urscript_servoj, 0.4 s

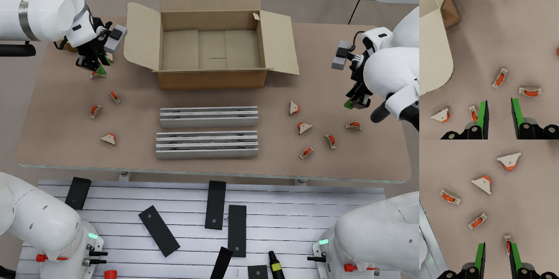R joints 19 -42 -17 -152 -3 116 -64, 348 -378 175, 4 16 -99, 95 -31 -1, 32. L joints -25 -19 16 -135 -4 117 99, 440 321 169, -4 -14 -99, -97 25 1, 31. Camera -196 -9 1026, 43 1 -90, 4 -100 0
servoj([0.3370, -0.7271, -0.2916, -2.6583, -0.0488, 2.0211, -1.1192]) # right
rq_move(162) # right
servoj([-0.4292, -0.3389, 0.2813, -2.3505, -0.0722, 2.0407, 1.7258]) # left
rq_move(166) # left

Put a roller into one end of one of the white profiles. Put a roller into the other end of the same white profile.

servoj([0.3084, -0.7166, -0.4492, -2.7509, -0.0729, 2.1477, -1.3110]) # right
rq_move(163) # right
servoj([-0.4560, -0.2476, 0.3445, -2.3738, -0.1047, 2.1147, 1.9836]) # left
rq_move(163) # left
